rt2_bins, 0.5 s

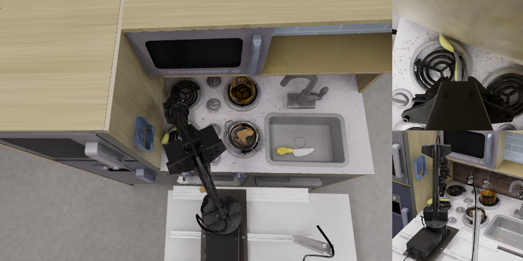R 280 149 73, -4 11 -99, 93 37 0, 32. Camera -1 -2 922, 29 10 -95, 4 -99 -9

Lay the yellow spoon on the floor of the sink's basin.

0 129 128 126 128 128 130 110
